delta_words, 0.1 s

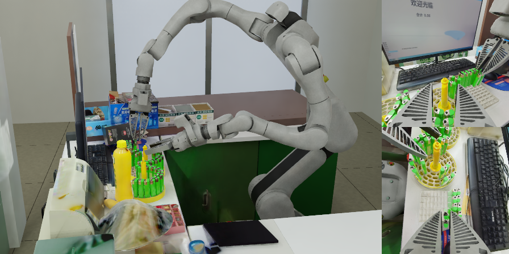R -238 733 1878, -12 96 -27, -97 -17 -17, 18. L -163 723 1719, -90 38 23, 25 1 97, 55. Camera 839, 0 34 94, 100 0 0

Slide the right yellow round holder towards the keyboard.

R left 1 down 1 away 2 tipaway 0 open 1 L left 10 down 2 away 3 cw 1 open 1
